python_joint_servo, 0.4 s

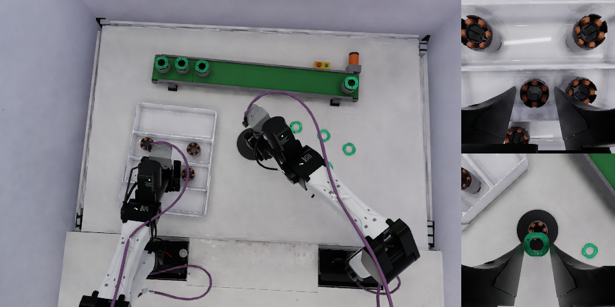R joints 40 105 76 -19 -4 -5, 352 6 113, 47 49 -74, 72 -69 0, 39. L joints -5 61 23 -12 0 0, 249 284 42, 64 -5 -77, -8 -100 0, 61. Camera 159 77 1064, 15 1 -99, 5 -100 0
right.servo_j([0.705, 1.833, 1.326, -0.329, -0.071, -0.079])
right.gripper.move(0.039)
left.servo_j([-0.094, 1.059, 0.395, -0.214, 0.001, -0.005])
left.gripper.move(0.061)

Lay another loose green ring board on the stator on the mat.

right.servo_j([0.708, 1.949, 1.385, -0.318, -0.069, -0.078])
right.gripper.move(0.000)
left.gripper.move(0.062)
